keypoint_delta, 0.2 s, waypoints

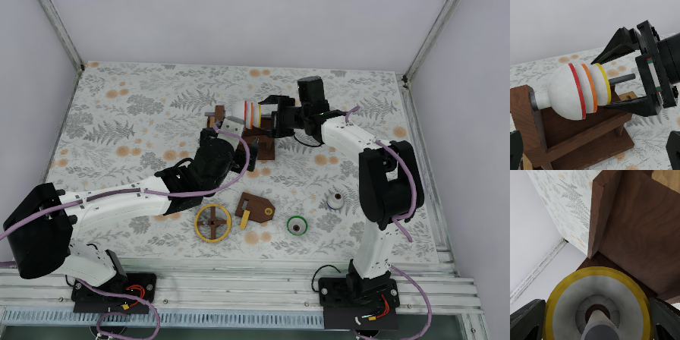R 45 808 632, -72 53 44, -1 63 -78, 65. L -19 730 508, 34 32 88, 93 0 -36, 91. Camera 956, 3 87 49, 100 -3 0

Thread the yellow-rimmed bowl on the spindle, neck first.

R493500502499505493499495503 L500500500500500500500500500
